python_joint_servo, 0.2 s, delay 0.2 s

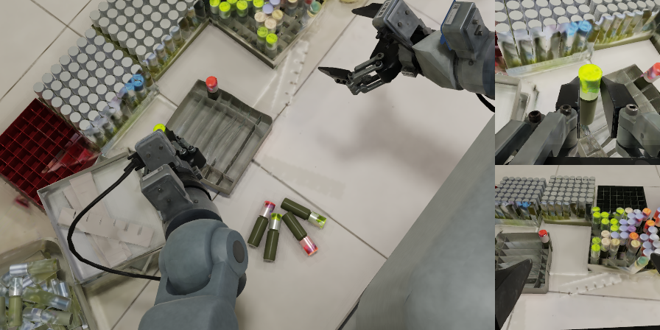R joints -115 72 28 122 12 -13 3, 293 -220 232, 80 10 -59, 14 -99 1, 101. L joints 47 -52 41 -93 -60 3 -26, 429 24 128, 66 -41 -63, -37 -91 21, 17. Camera 131 192 1108, 16 -21 -96, -79 -62 0
right.servo_j([-2.015, 1.264, 0.493, 2.136, 0.204, -0.225, 0.054])
right.gripper.move(0.101)
left.servo_j([0.815, -0.904, 0.709, -1.619, -1.055, 0.045, -0.459])
left.gripper.move(0.017)

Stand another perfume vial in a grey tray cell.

left.servo_j([0.826, -0.921, 0.719, -1.589, -0.947, 0.025, -0.467])
left.gripper.move(0.000)
